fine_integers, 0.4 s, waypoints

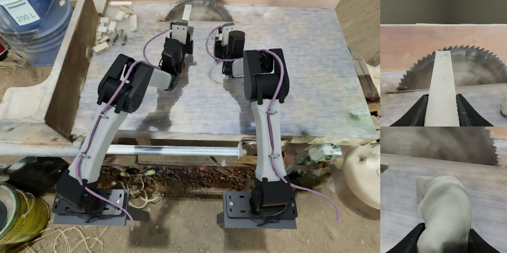R 664 -165 12, 91 20 -37, 21 -98 0, 33. L 636 -6 99, 99 -15 6, -15 -99 1, 23. Camera -63 -41 726, 41 0 -91, 2 -100 0
66422,-16543,1167,-24886,-2704,-16966,3273,63637,-637,9925,20745,-1465,21962,2327

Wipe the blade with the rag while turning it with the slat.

67224,-16316,6220,-23913,-2914,-17907,0,63478,-696,8068,21259,-1727,21674,8
